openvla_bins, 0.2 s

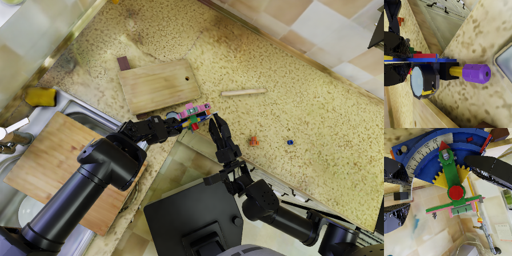R 85 -32 735, -36 -93 12, 43 -27 -86, 30. L -45 -9 732, 54 -12 83, -38 -92 12, 6. Camera 799, 14 -19 -97

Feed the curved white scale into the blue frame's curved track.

130 127 129 128 130 126 88 128 128 128 128 128 128 0
